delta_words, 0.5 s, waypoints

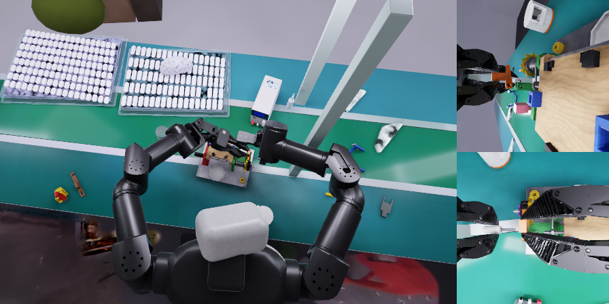R 152 1262 417, -1 100 1, 23 -1 97, 15. L 79 1209 429, 83 50 -25, 24 9 97, 16. Camera 1389, 0 94 34, 100 0 0

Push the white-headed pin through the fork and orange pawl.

R left 3 up 7 away 12 tipright 1 close 15 L close 16
